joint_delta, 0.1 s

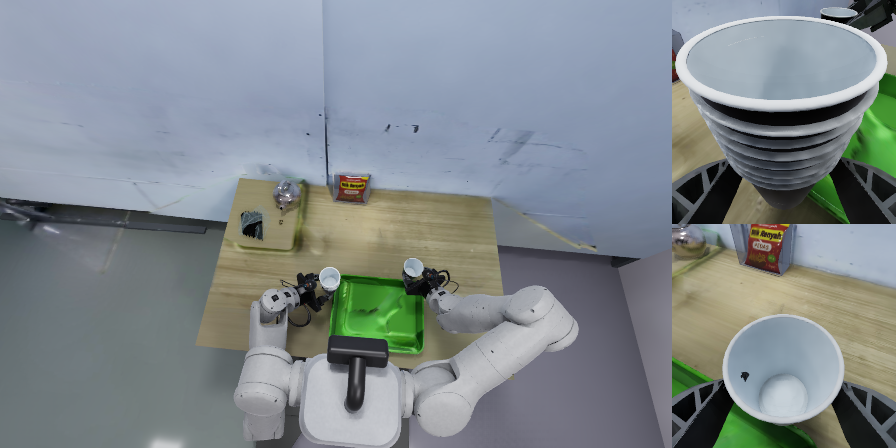R joints -141 48 82 -125 103 -35 -17, 410 -222 141, 70 34 -63, 44 -90 1, 66. L joints 115 -85 -100 -129 23 30 -72, 328 83 142, 49 -68 -55, -81 -59 0, 62. Camera 12 48 1319, 43 2 -90, 9 -100 2

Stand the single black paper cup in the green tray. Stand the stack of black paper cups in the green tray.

R515493453453429474468494 L495515550499510495490493
